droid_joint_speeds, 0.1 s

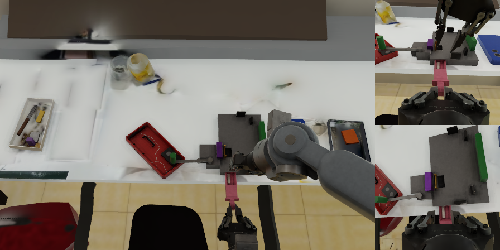R joints 5 48 -51 89 138 -30 53, 557 -107 65, 28 26 -92, -7 -95 -29, 30. L joints 20 -83 65 -89 -71 -8 -83, 478 -99 15, 85 0 -53, 0 -100 0, 12. Camera 113 15 965, 54 0 -84, 1 -100 0

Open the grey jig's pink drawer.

[0.01, -0.01, 0.00, 0.00, -0.01, 0.00, -0.01, 0.71, 0.00, 0.00, 0.00, 0.00, 0.00, 0.00, 0.00, 0.92]
